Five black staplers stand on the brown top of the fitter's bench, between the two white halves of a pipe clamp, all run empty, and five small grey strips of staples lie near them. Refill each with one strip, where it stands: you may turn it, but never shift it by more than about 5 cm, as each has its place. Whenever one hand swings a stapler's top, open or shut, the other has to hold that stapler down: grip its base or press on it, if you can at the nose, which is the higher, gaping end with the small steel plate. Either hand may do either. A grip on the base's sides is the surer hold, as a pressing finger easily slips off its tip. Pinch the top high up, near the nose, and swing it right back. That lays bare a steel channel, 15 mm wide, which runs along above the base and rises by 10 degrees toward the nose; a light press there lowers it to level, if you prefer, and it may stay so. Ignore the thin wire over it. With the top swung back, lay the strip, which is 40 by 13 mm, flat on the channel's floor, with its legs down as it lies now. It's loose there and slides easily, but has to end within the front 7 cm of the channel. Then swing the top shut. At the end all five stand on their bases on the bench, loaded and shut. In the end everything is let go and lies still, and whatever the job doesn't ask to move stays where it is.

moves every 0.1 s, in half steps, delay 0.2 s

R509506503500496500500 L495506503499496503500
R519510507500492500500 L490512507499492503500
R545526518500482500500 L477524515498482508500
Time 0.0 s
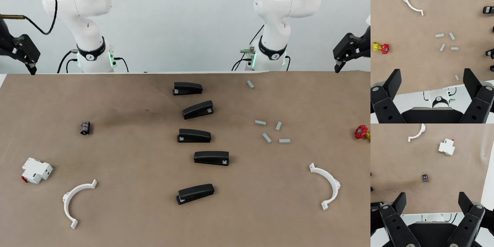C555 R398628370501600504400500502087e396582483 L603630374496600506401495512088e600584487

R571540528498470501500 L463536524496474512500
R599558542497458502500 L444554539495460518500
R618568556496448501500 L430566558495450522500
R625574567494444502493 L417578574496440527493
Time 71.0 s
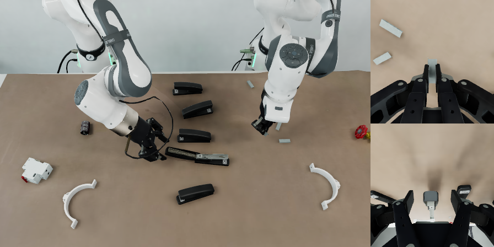C555 R485715368562578493511500599066e412594459 L565706383503600502420503440011e592586483

L359496416491420487490
L366504416492424488490
L382504422491432489490
L394498426492438491490
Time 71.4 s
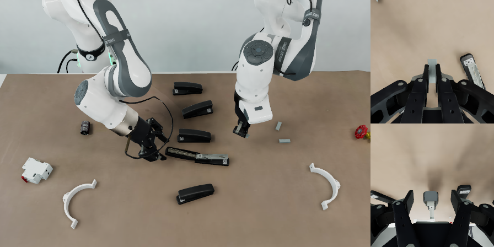C555 R485715368562578493511500599066e412594459 L544701374509600499454504411011e585590475

L412502438492448491490
L424506447493456493490
L445522460494468494490
L463534469495480496490
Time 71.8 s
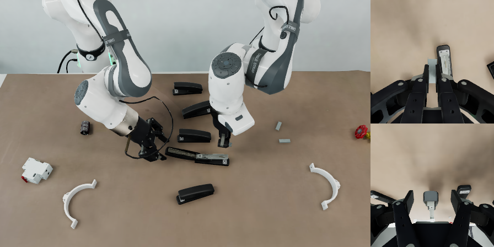C555 R485715368562578493511500599066e412594459 L531704367513599499480502402011e577597466

L476536478495488496490
L484532482496492498490
L482520480494494499490
L481512482493496500490
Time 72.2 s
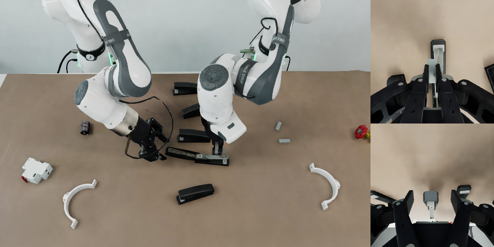C555 R485715368562578493511500599066e412594459 L529710365515599501487503401011e573601462

L481506482493496500490
L479504483493496500490
L479500483493496500490
L481498482491496501490
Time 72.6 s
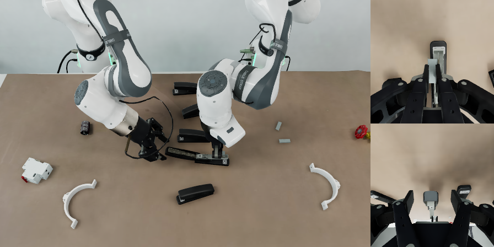C555 R485715368562578493511500599066e412594459 L529713365516599502487504401011e573602461

L481496482493496500490
L482496483493496500490
L483496485493496500490
L483496485493496500490
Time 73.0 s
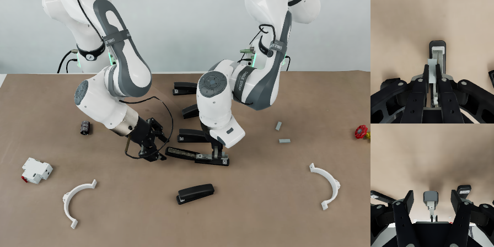C555 R485715368562578493511500599066e412594459 L528713365515599501487503401011e572602461

L482496488493498500490
L486496490
L493496493
L499498496
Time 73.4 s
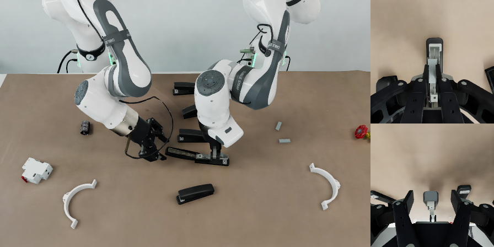C555 R485715368562578493511500599066e412594459 L527713364515599499488500401011e571602461

L503500498
hold
hold
hold
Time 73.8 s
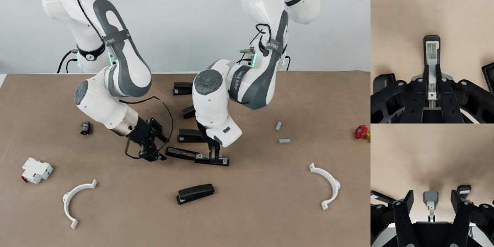C555 R485715368562578493511500599066e412594459 L526713363516599498489499401011e571603461

hold
L501500502503500501520
L501500502503500501520
L501500502503500501520
L501500502501500502509
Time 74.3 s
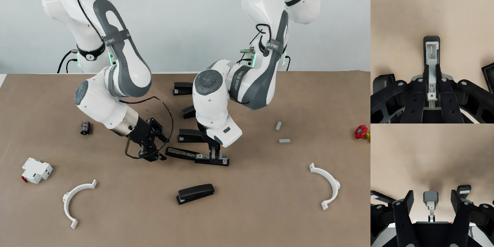C555 R485715368562578493511500599066e412594459 L526713363516599498489499401022e571603461

hold
hold
hold
hold
hold
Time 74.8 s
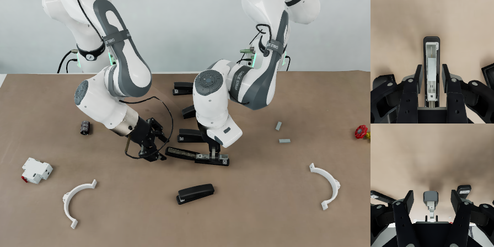C555 R485715368562578493511500599066e412594459 L527713363516599498489499401031e571603461

L495498503
L495498503
L497486502
L498474501
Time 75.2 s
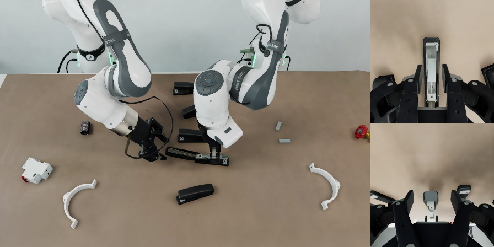C555 R485715368562578493511500599066e412594459 L526713363515599498489500401031e571603461

L510454501503500512507
L521438503504500524507
L539444505507500543512
L558454508508500557505
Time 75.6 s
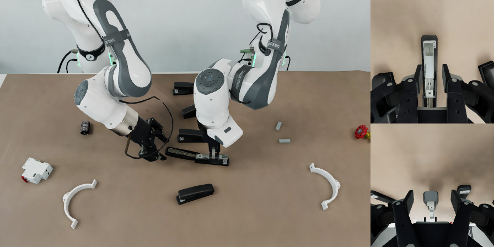C555 R485715368562578493511500599066e412594459 L526710361511599498489499401038e573601461

L570476512508500567509
L575494516506500568500
L569504517506500568510
L560506518505500566505
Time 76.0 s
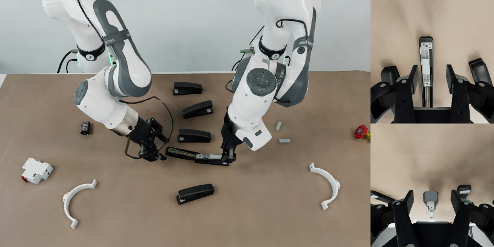C555 R485715368562578493511500599066e412594459 L533704359484599503489501401046e581598462

L549510516503498567508
L543512518506498568500
L528524517508500567505
L516536513508500567500
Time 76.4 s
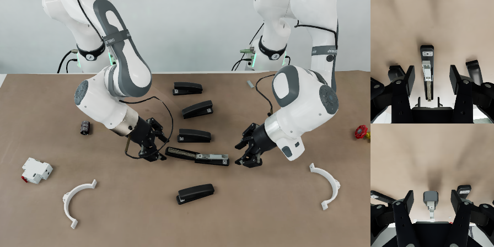C555 R485715368562578493511500599066e412594459 L543706359446584506489500401057e592597460

L494552509508500559500
L478562507506500553500
L464558504506502539500
L455550501504502528500
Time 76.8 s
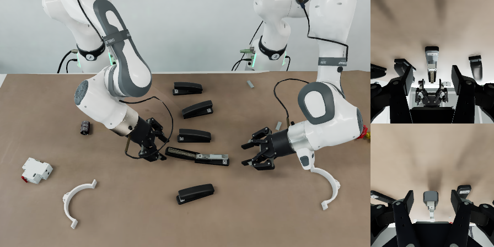C555 R485715368562578493511500599066e412594459 L546712361423563508489500401058e598601455

L458530494502500518500
L465516494500500512500
L480504494500500507500
L491498494
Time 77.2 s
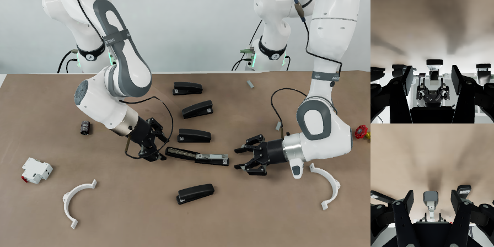C555 R485715368562578493511500599066e412594459 L541719362417554510489501401058e600607449

L496498493
L497498495
L496500498
hold
